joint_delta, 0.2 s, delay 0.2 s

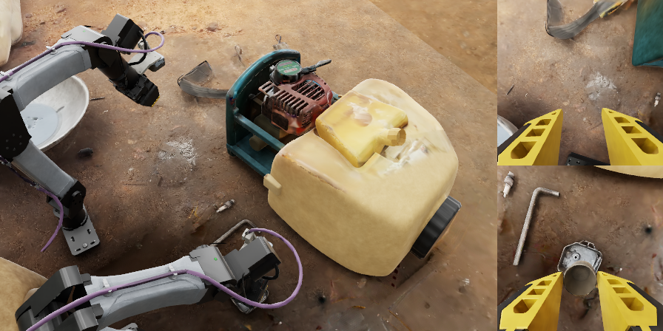R joints -1 75 44 -39 -12 -29, 274 -180 87, 35 21 -91, 50 -87 -1, 42. L joints 26 79 73 -59 2 6, 288 345 198, 38 14 -91, 34 -94 -1, 47. Camera 97 -489 986, 31 51 -80, 86 -52 0

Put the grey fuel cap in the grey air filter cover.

R498530448584498495484
